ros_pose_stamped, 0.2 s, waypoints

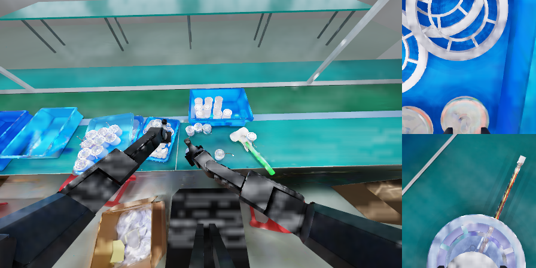R 452 88 70, 50 40 -77, 62 -78 0, 30. L 554 251 38, 25 -1 -97, -7 -100 0, 16. Base. Camera 215 24 692, 50 1 -87, -1 -100 -1
right_pose: {position: {x: 0.4520, y: 0.0879, z: 0.0697}, orientation: {x: -0.888, y: -0.309, z: -0.321, w: 0.114}}
right_gripper: {position: 0.0299}
left_pose: {position: {x: 0.5536, y: 0.2509, z: 0.0381}, orientation: {x: 0.991, y: -0.034, z: 0.126, w: 0.003}}
left_gripper: {position: 0.0156}
base: {forward: 0.0000, left: 0.0000, turn_left: 0.000}

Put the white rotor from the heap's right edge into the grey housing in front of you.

right_pose: {position: {x: 0.4535, y: 0.0880, z: 0.0676}, orientation: {x: -0.888, y: -0.309, z: -0.321, w: 0.112}}
right_gripper: {position: 0.0236}
left_pose: {position: {x: 0.5548, y: 0.2514, z: 0.0336}, orientation: {x: 0.991, y: -0.038, z: 0.128, w: 0.005}}
left_gripper: {position: 0.0162}
base: {forward: -0.0003, left: 0.0000, turn_left: 0.000}
